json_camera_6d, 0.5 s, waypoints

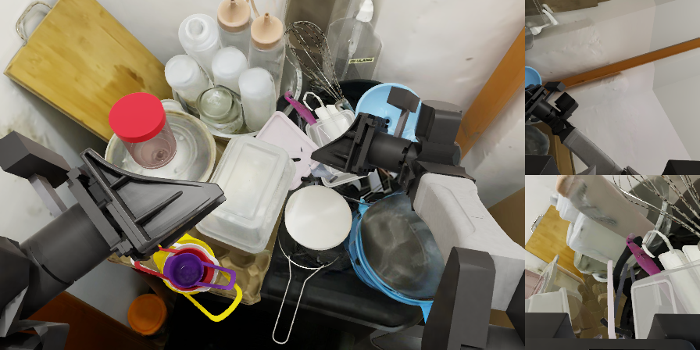R 103 -31 708, -80 -32 50, 54 -2 84, 23. L -48 23 375, 78 -60 15, 4 -20 -98, 34. Camera 729, -1 -51 -86
{"right": {"position": [0.103, -0.031, 0.708], "rotation": [0.265, -0.946, -0.188, 0.537, -0.017, 0.843], "gripper": 0.023}, "left": {"position": [-0.048, 0.023, 0.375], "rotation": [-0.621, -0.772, 0.132, 0.037, -0.197, -0.980], "gripper": 0.034}}

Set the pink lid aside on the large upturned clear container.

{"right": {"position": [0.103, -0.030, 0.709], "rotation": [0.266, -0.946, -0.186, 0.535, -0.016, 0.845], "gripper": 0.000}, "left": {"position": [-0.048, 0.023, 0.374], "rotation": [-0.621, -0.773, 0.132, 0.037, -0.197, -0.980], "gripper": 0.034}}
